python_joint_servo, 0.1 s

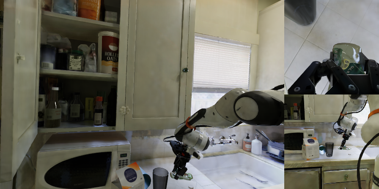R joints -13 31 -4 -104 37 139 77, 670 -134 248, 24 31 -92, 85 -52 4, 52. Camera 90 512 746, 84 -55 -1, -55 -84 4
arm.servo_j([-0.220, 0.539, -0.076, -1.813, 0.650, 2.422, 1.345])
arm.gripper.move(0.052)

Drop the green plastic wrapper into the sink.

arm.servo_j([-0.256, 0.476, -0.117, -1.853, 0.582, 2.350, 1.279])
arm.gripper.move(0.012)
